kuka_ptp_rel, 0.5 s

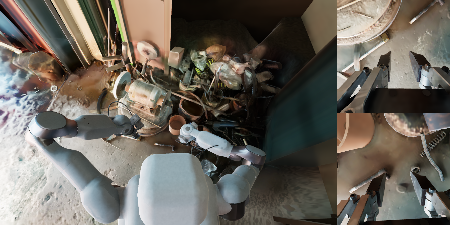R joints -27 54 -42 96 135 8 74, 367 -116 139, 6 2 -100, -64 -77 -5, 41. L joints -47 -47 119 -111 -102 33 -10, 389 190 269, 11 -13 -99, -76 -65 0, 29. Camera 10 18 1503, 39 -3 -92, -3 -100 2

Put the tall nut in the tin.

R: PTP_REL {A1 -3.27, A2 -0.46, A3 -4.41, A4 -2.82, A5 -0.75, A6 1.37, A7 -6.07}
R: GRIP(41.9)
L: GRIP(30.1)
